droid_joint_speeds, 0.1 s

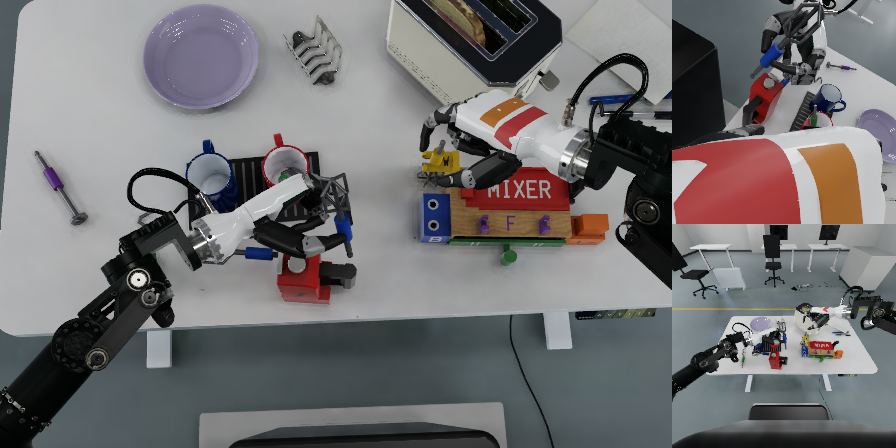R joints 77 -48 16 89 -60 21 -3, 440 -86 322, -21 75 -62, 86 45 25, 35, tips -51 104 196, -57 159 213, -55 106 159, -75 108 152, -96 111 146. L joints -36 30 -43 -89 51 -18 1, 371 15 291, -30 -92 25, 89 -36 -26, 14, tips 35 118 187, 39 166 195, 42 129 142, 58 138 132, 77 146 123. Camera 166 35 1075, 26 -1 -97, -3 -100 0

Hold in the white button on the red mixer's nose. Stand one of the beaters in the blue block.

[0.00, 0.00, 0.00, 0.00, 0.00, 0.00, 0.00, 0.58, 0.000, 0.000, 0.000, 0.000, 0.000, 0.000, 0.000, 0.000, 0.000, 0.000, 0.000, 0.000, 0.000, 0.000, 0.000, -0.63, -0.39, 0.21, 0.71, 0.46, -0.43, -0.24, 1.00, 0.000, 0.000, 0.000, 0.000, 0.000, 0.000, 0.000, 0.000, 0.000, 0.000, 0.000, 0.000, 0.000, 0.000, 0.000]
